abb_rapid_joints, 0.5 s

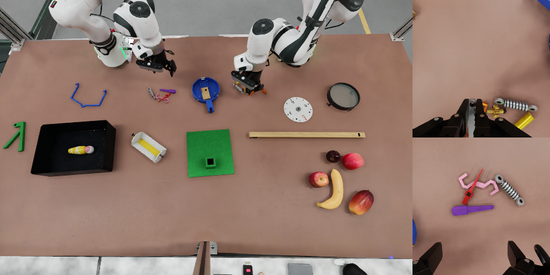R joints 58 -11 2 -163 2 153 73, 175 -207 107, -1 0 -100, -24 -97 0, 89. L joints -48 -2 -2 -156 13 154 -21, 270 227 86, 7 6 -100, -64 -76 -9, 12. Camera 819 26 939, -33 -2 -94, 0 100 -2
T_ROB_R: MoveAbsJ [58.3,-11.0,1.8,-162.9,2.2,153.3,73.4], vmax, fine, tool0;
T_ROB_R: g_MoveTo 88.9;
T_ROB_L: MoveAbsJ [-47.5,-1.9,-2.5,-156.1,12.8,154.0,-20.6], vmax, fine, tool0;
T_ROB_L: g_MoveTo 12.3;

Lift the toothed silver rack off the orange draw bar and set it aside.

T_ROB_R: g_MoveTo 89.6;
T_ROB_L: MoveAbsJ [-45.4,9.4,-3.6,-146.5,4.3,154.7,30.8], vmax, fine, tool0;
T_ROB_L: g_MoveTo 0.2;
